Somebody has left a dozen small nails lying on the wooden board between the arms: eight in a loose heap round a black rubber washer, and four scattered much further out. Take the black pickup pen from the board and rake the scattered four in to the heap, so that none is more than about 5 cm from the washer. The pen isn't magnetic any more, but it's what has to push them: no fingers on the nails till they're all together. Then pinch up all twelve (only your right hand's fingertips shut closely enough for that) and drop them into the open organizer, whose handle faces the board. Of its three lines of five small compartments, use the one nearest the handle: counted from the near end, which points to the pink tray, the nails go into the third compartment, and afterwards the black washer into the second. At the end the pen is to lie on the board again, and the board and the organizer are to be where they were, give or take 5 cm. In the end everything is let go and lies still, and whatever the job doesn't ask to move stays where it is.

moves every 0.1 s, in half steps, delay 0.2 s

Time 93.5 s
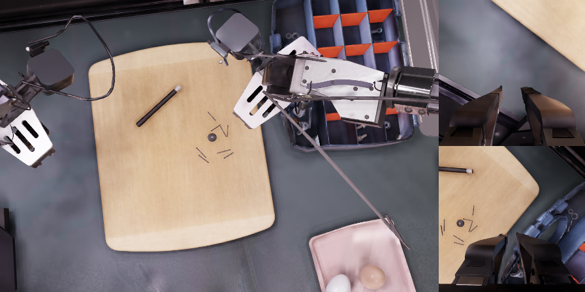C581 R514703307482596521430503428011 L428694287498600500432499574020

R439492473502504502500
R431498474503508505500
R430502469503508505500
R449518476
R470530487
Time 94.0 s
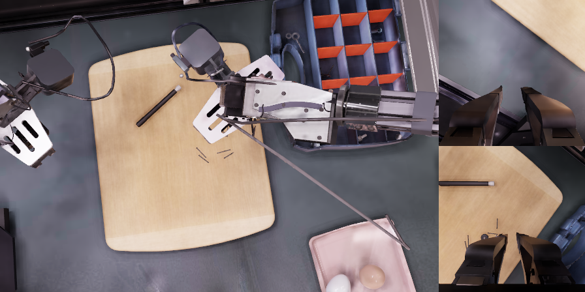C581 R501705301484596523426504433011 L428694287498600500432499574020

R479532495
R482524497
R488514496
R493510495
R495512495
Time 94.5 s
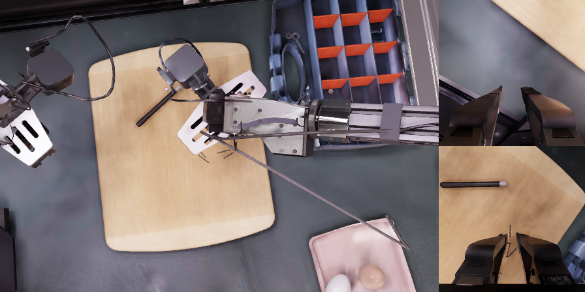C581 R497713300483596523426503433012 L428694287498600500432499574020

R497512495
R497506495
R497504495
R497506495
R497508495
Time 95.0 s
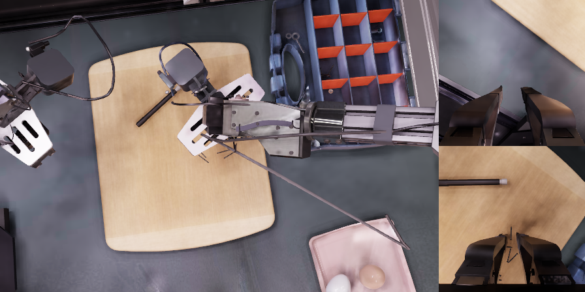C581 R497717300483596523426503433012 L428694287498600500432499574020

R497508495
R499506496
R499506494
R501506494
R501506494
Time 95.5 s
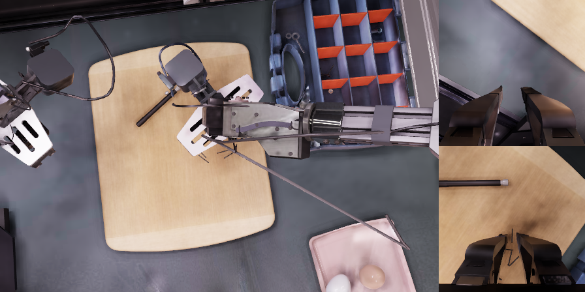C581 R496718300482595524426503433012 L428694287498600500432499574020

R501506494
R501504494
R503506494
R501504494
R501506494
R503506494500498498488
R501506494500498498488
R501504492
R503506492
R501506492
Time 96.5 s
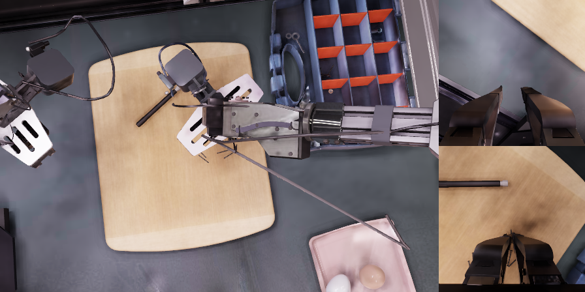C581 R496717300482595524426503433000 L428694287498600500432499574020

R503506492
R503478492
R505452493
R528438504
R540424518501496504500
R534434519501496506500
R544446529501500506500
